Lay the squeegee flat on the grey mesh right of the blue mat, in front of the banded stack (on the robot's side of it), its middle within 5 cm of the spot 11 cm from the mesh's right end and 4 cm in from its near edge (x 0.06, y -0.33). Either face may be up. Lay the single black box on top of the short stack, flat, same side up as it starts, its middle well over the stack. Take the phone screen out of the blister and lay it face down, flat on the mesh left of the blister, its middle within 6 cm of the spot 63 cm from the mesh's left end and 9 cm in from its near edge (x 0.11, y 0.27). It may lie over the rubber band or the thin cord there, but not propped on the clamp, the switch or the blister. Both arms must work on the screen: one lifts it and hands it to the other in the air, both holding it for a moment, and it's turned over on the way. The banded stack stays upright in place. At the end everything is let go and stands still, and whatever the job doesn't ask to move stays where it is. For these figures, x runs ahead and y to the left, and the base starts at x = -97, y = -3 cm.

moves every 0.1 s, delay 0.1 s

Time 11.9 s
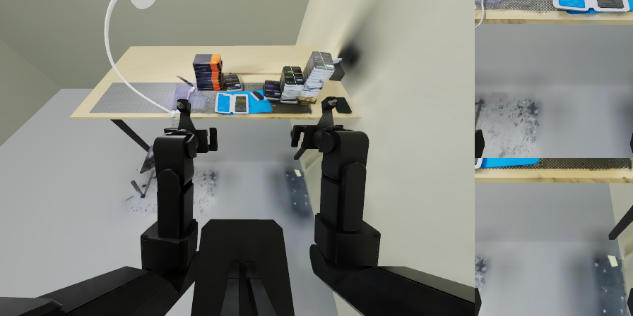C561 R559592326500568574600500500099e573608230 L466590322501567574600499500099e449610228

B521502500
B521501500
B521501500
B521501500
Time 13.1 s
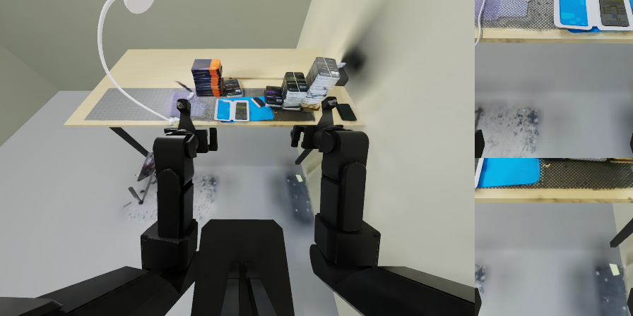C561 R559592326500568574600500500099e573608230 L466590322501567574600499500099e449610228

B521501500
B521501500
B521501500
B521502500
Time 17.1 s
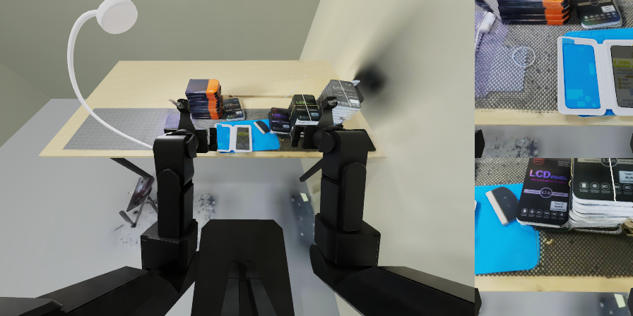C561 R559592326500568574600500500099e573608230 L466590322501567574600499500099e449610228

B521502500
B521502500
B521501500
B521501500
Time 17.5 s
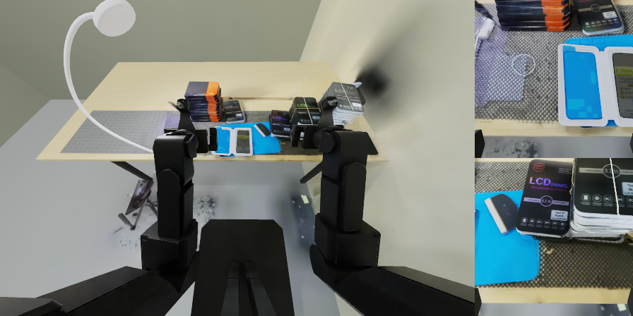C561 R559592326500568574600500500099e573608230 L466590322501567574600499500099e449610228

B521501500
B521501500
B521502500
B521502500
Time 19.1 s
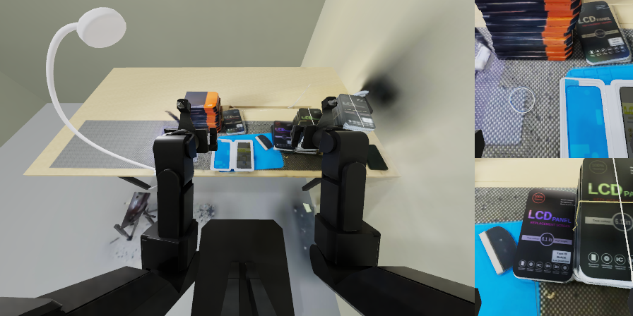C561 R559592326500568574600500500099e573608230 L466590322501567574600499500099e449610228

B521501500
B521501500
B521501500
B521501500
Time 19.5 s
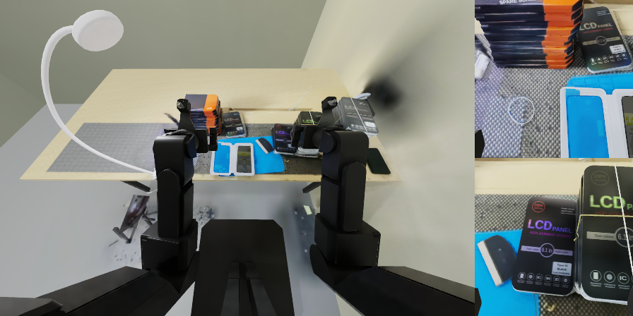C561 R559592326500568574600500500099e573608229 L466590322501567574600499500099e449610228

B516501500
B511501500
B506501500
hold
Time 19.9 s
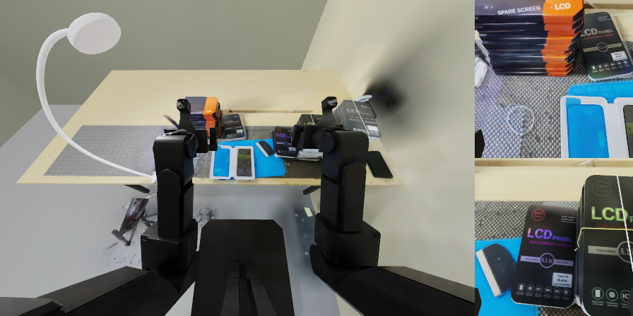C561 R559592326500568574600500500099e573608229 L466590322501567574600499500099e449610228

hold
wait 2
R489508506494497498500
R479517512488493497500
R480513514491493497500
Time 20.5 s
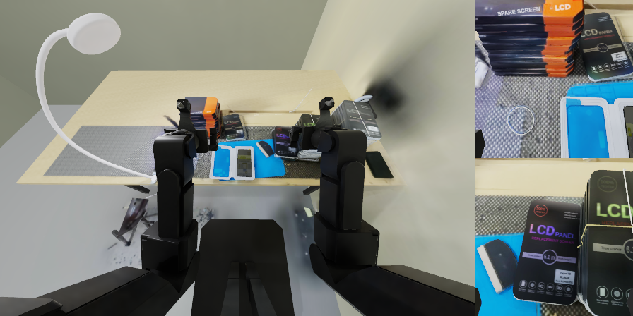C561 R556595327498573568600498505099e573608233 L466590322501567574600499500099e449610228

R480515515490493497500
R476521514487492496500
R480515515490494498500
R479516513490493498500
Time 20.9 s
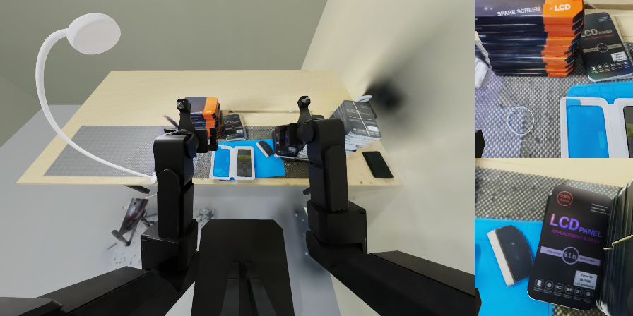C561 R548600332495581558599496514099e576605244 L466590322501567574600499500099e449610228

R477521513487491496500
R484517513489493494500e577454560
R499518515490492486500e558450560
R481524513486491493500
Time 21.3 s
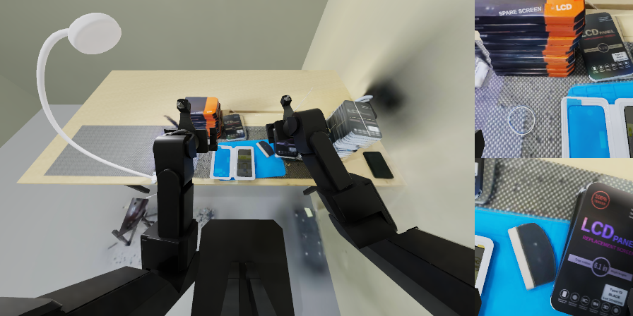C561 R541606336492589544597497524099e590594260 L466590322501567574600499500099e449610228

R481518511490492494500
R489519513489494495500
R486523512486492495500e494476534
R492516514491495494500
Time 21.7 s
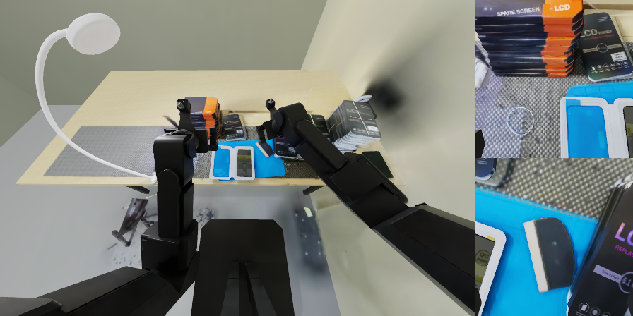C561 R532615340493596527593497537099e593585274 L466590322501567574600499500099e449610228

R497515512492496496483
R495519507490494497483e495482521
R498519509490495496491e496477525
R504508510496497495500
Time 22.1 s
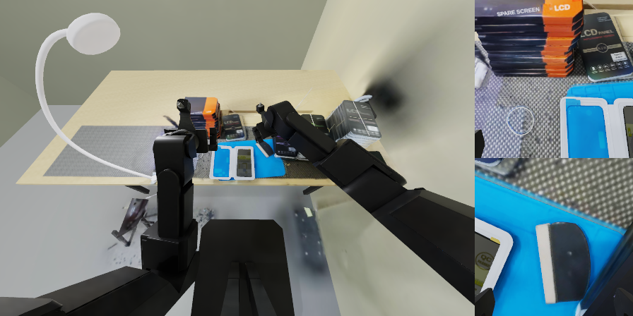C561 R528621342494599514589498546080e591579282 L466590322501567574600499500099e449610228

R505509507495499497485
R502511504494498497485e499483514
R502510506495498497491e499479518
R505504508498497496500
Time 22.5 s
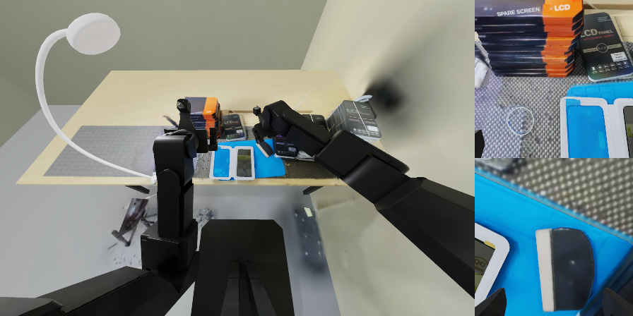C561 R528625343496600508587500550064e590574287 L466590322501567574600499500099e449610228

R507507505496499497500
R505509504495499497500e498484512
R503508505496499498500e497480515
R505502508499499497500
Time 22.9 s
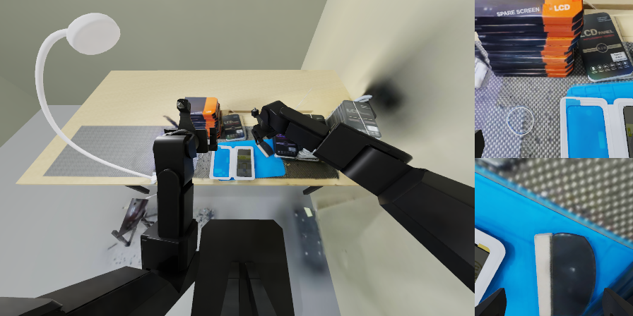C561 R528628344498600502585501553064e589569291 L466590322501567574600499500099e449610228

R505501504
R504501502
R503500502
R503500502
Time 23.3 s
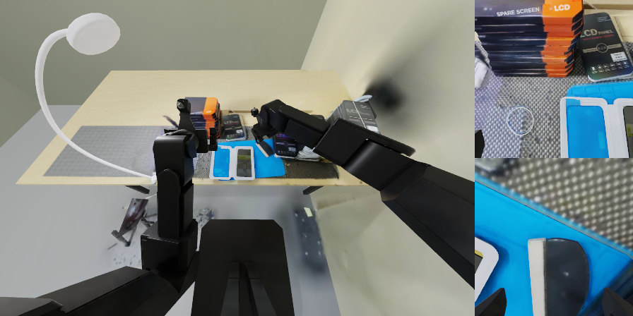C561 R529628345498600501585501552064e588567293 L466590322501567574600499500099e449610228

R503500502
R502499502
R501498502
R500498501
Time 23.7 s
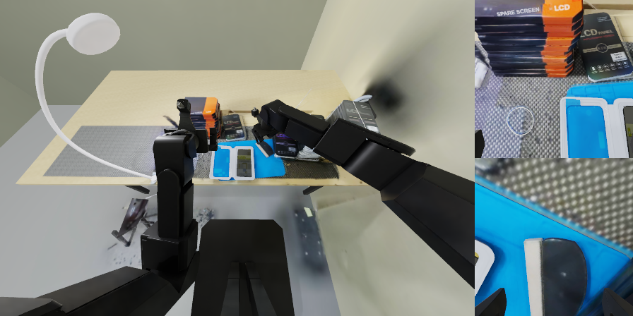C561 R530628345499600501586501552064e588567293 L466590322501567574600499500099e449610228

hold
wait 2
R500506500
R499513500
R501513498
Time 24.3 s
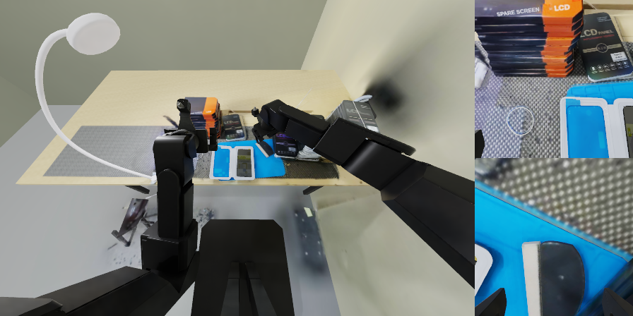C561 R530629346499600503586500552064e588566294 L466590322501567574600499500099e449610228

R498513496e496493505
R496515495499499500500e496492506
R503511499500498497500
R503505503
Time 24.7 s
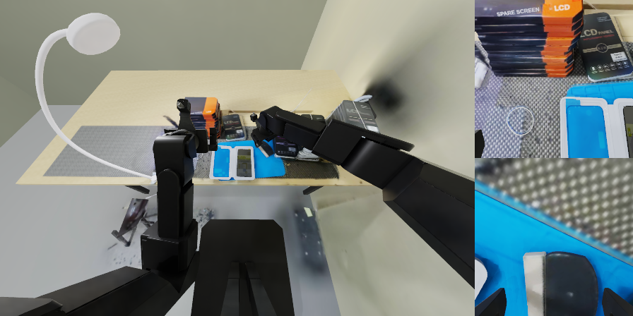C561 R530635345499600501585500552064e587566295 L466590322501567574600499500099e449610228

R499505501
R498505500
R497507498e496494505
R497508497e496494505
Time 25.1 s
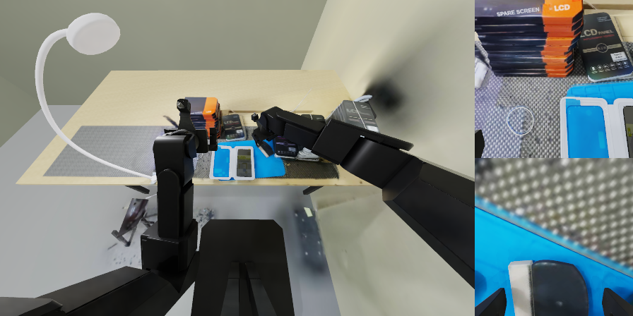C561 R529637345497600501585502552064e586565295 L466590322501567574600499500099e449610228

R501505500
R500502502
R500501501
hold
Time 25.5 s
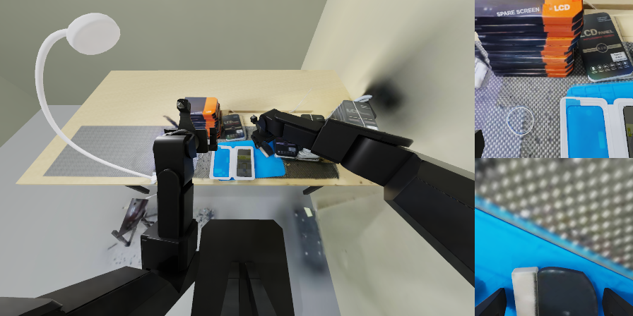C561 R530639345499600501585501553064e586564296 L466590322501567574600499500099e449610228

hold
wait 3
R500500500500500500472
R500500500500500500472
R498500498500500500483
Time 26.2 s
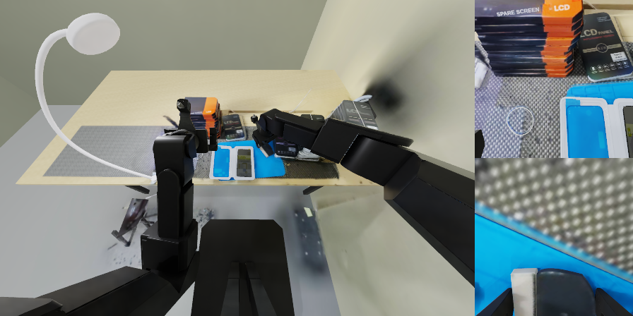C561 R530639346499600501585500552052e586564296 L466590322501567574600499500099e449610228

R498499498500500500485
R498499498500499500485
R498499498500499500485
R498497499
R498496499
R497480499
R496464498
R496458494502495502490
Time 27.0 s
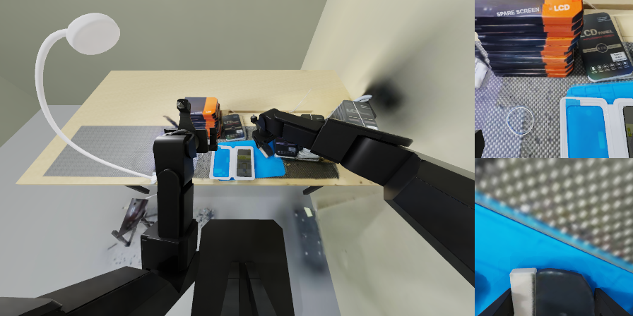C561 R528635343500600499585501552052e587562296 L466590322501567574600499500099e449610228

R503458493503494502490e523470506
R510473480502490500490e528473501
R514484471503484498490
R511492469502486500490
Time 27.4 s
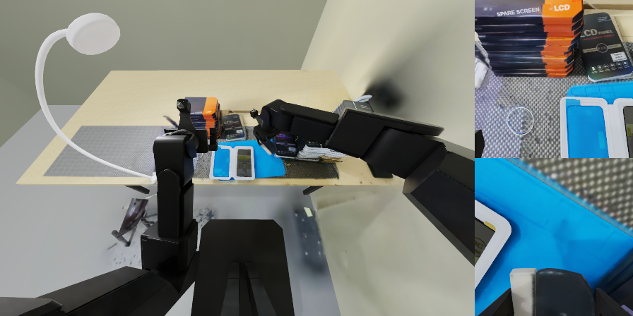C561 R530624338499600502578499562052e595555297 L466590322501567574600499500099e449610228

R512495465501487500490
R512496462501485500490e524484493
R512497463500486500490e521481495
R515494465500486498490
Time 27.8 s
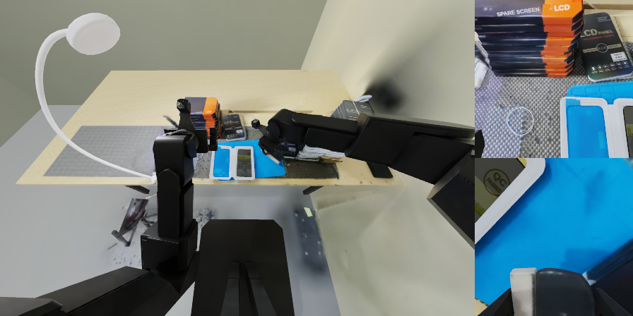C561 R535625323500600502565498576052e603552293 L466590322501567574600499500099e449610228

R513489470502485500490
R513491472501487500490
R520495474501487499490
R525496476502483499490e523478489
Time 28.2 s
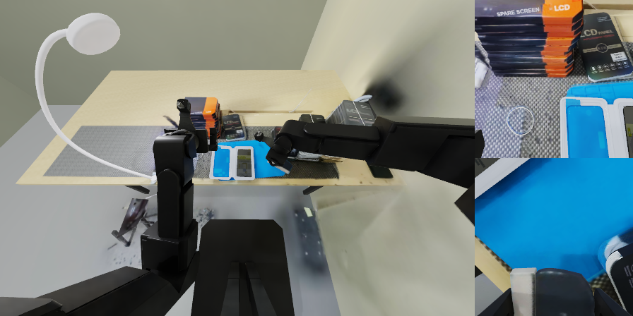C561 R539623313499600504549497587052e610548290 L466590322501567574600499500099e449610228

R523497481501488499490e519479493
R529497491502490499490
R531500493502486500490
R533501493501490498490
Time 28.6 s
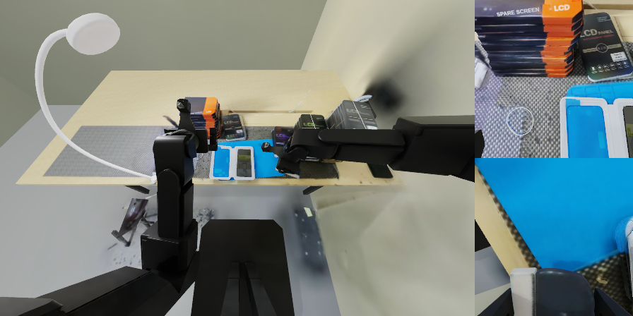C561 R548624307497600505530496595052e617543286 L466590322501567574600499500099e449610228

R536502495501491498490
R535502496502487499490
R536502498501491498490
R538504500501494497490
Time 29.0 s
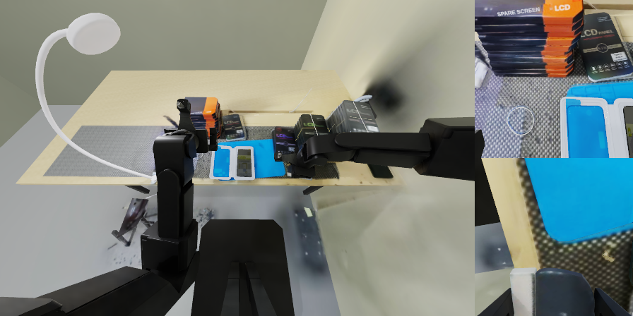C561 R559626303497600505513495599052e624538280 L466590322501567574600499500099e449610228

R534505503502494498490
R533505503501496498490
R526503504501499498490
R520502505e507498490
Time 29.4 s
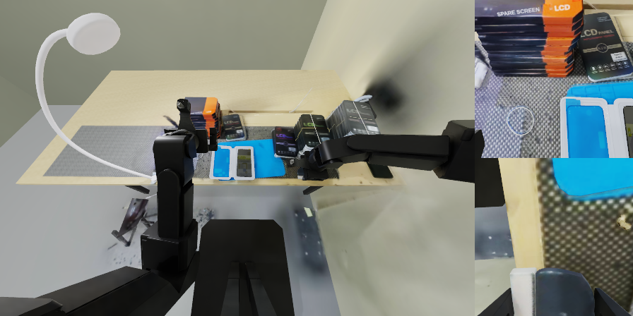C561 R568629303497600506504494600052e628535276 L466590322501567574600499500099e449610228

R517502505e507499491
R518504505
R517505501
R515504501500501498490
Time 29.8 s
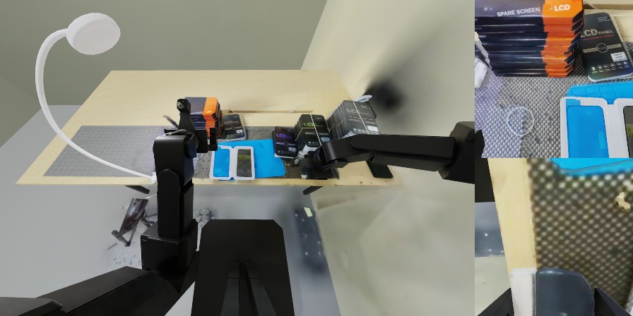C561 R572631304497600507504493600052e629535275 L466590322501567574600499500099e449610228

R515504500
R514505499
R515504499
R513503498
